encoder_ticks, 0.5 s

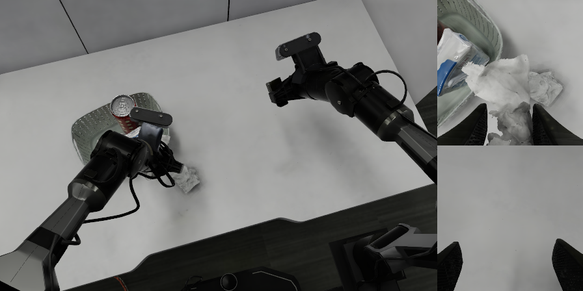R joints 16 85 -61 -3 35 2, 375 -204 221, 58 16 -80, 26 -96 0, 73. L joints -37 92 -64 3 47 -4, 296 97 153, 25 -15 -96, -56 -83 -1, 36. Camera 20 31 933, 33 -8 -94, -24 -97 0
2236,3013,1350,2012,2448,2075,73,1624,3098,1319,2087,2585,2006,36

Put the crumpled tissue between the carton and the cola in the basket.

2236,3013,1350,2012,2448,2075,73,1866,3183,1058,2027,2801,2267,31
